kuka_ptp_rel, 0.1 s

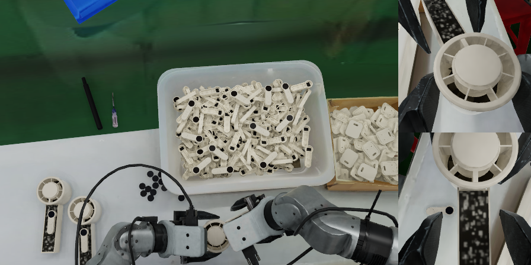R joints -43 -79 52 -45 22 30 52, 168 -93 102, -6 45 -89, 94 34 11, 53. L joints -15 37 -35 -43 -5 40 -54, 152 -41 99, -4 -87 -49, -99 9 -9, 56. Camera 149 -11 867, 26 -2 -97, -10 -100 0

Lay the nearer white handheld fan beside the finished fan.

R: PTP_REL {A1 -0.77, A2 -1.27, A3 -1.25, A4 -0.86, A5 1.82, A6 0.31, A7 0.59}
R: GRIP(53.2)
L: PTP_REL {A1 -0.16, A2 0.03, A3 0.01, A4 0.14, A5 -0.09, A6 -0.13, A7 -0.20}
L: GRIP(42.2)
